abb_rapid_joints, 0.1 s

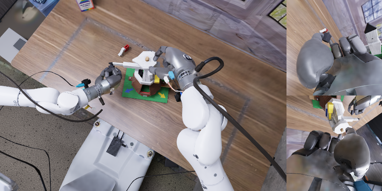R joints -9 -55 -33 -128 8 -42 43, 553 -46 369, -12 55 -83, -99 -4 12, 25, tips -36 -149 236, -34 -181 237, -13 -152 139, 9 -147 136, 26 -157 126. L joints 19 66 75 -132 112 -11 -39, 529 157 127, 80 49 -35, 51 -86 -5, 25, tips -35 142 237, -35 177 238, -12 143 142, 9 141 144, 23 151 131. Camera 318 -134 956, 20 11 -97, 48 -88 0
T_ROB_R: MoveAbsJ [-9.3,-54.7,-33.1,-128.0,7.8,-42.3,43.1], vmax, fine, tool0;
T_ROB_R: g_MoveTo 24.8;
T_ROB_R: Set_thumb [-35.7,-149.1,236.2];
T_ROB_R: Set_index [-33.7,-181.0,237.4];
T_ROB_R: Set_middle [-13.5,-151.8,139.2];
T_ROB_R: Set_ring [8.7,-147.2,136.1];
T_ROB_R: Set_little [26.3,-157.0,125.7];
T_ROB_L: MoveAbsJ [18.6,65.8,74.8,-131.7,112.0,-11.3,-39.3], vmax, fine, tool0;
T_ROB_L: g_MoveTo 25.5;
T_ROB_L: Set_thumb [-34.9,141.8,236.9];
T_ROB_L: Set_index [-35.3,177.2,237.6];
T_ROB_L: Set_middle [-11.8,143.5,142.3];
T_ROB_L: Set_ring [9.2,141.4,143.8];
T_ROB_L: Set_little [23.3,151.0,131.4];

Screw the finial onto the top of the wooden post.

T_ROB_R: MoveAbsJ [-2.2,-53.7,-38.8,-126.6,5.0,-41.7,49.1], vmax, fine, tool0;
T_ROB_R: g_MoveTo 27.9;
T_ROB_L: MoveAbsJ [20.1,62.6,77.2,-135.5,119.5,-14.0,-45.6], vmax, fine, tool0;
T_ROB_L: g_MoveTo 0.0;
T_ROB_L: Set_middle [-11.9,143.5,142.3];
